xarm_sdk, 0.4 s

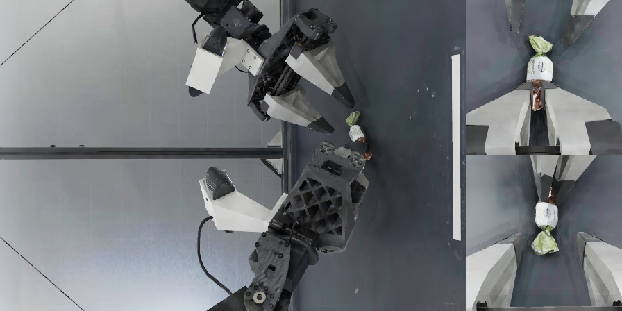R 180 -45 28, -38 72 -59, 78 59 22, 42. L 145 9 14, 39 -67 -63, -77 -61 17, 6. Camera -300 1 232, 99 1 -17, -17 1 -99
right.set_servo_cartesian([180.3, -45.0, 27.7, 159.8, -51.2, 143.2])
right.set_gripper_position(569)
left.set_servo_cartesian([145.3, 8.8, 13.6, 164.7, -49.2, -39.9])
left.set_gripper_position(81)

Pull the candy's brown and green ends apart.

right.set_servo_cartesian([180.3, -44.9, 27.7, 159.8, -51.3, 143.1])
left.set_servo_cartesian([143.2, 7.2, 34.9, 163.5, -50.0, -39.0])
left.set_gripper_position(9)
